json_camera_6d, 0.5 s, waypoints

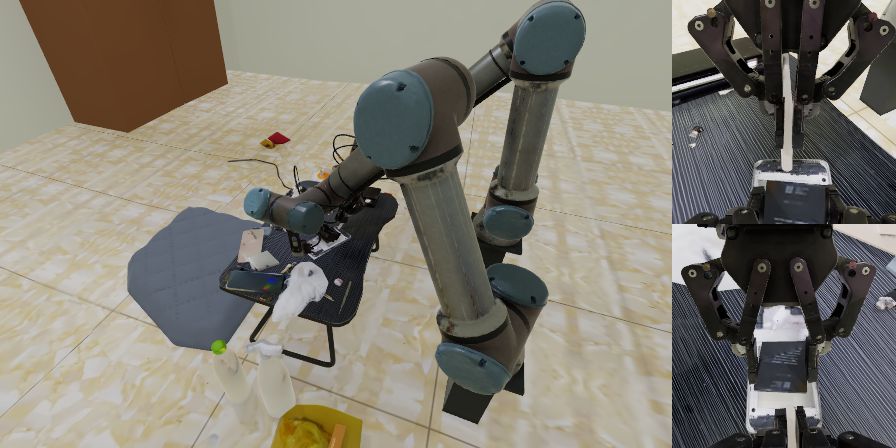R 21 -18 1101, -28 87 41, -62 -49 61, 9. L -15 25 1087, 56 25 79, 64 47 -61, 48. Camera 719, 1 -79 -61
{"right": {"position": [0.021, -0.018, 1.101], "rotation": [-0.731, 0.082, -0.677, -0.623, -0.486, 0.613], "gripper": 0.009}, "left": {"position": [-0.015, 0.025, 1.087], "rotation": [0.525, -0.845, -0.101, 0.639, 0.470, -0.608], "gripper": 0.048}}

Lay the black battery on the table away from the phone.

{"right": {"position": [0.039, -0.035, 1.115], "rotation": [-0.749, -0.105, -0.655, -0.502, -0.556, 0.662], "gripper": 0.000}, "left": {"position": [-0.002, 0.020, 1.056], "rotation": [0.563, -0.825, -0.045, 0.641, 0.470, -0.607], "gripper": 0.037}}
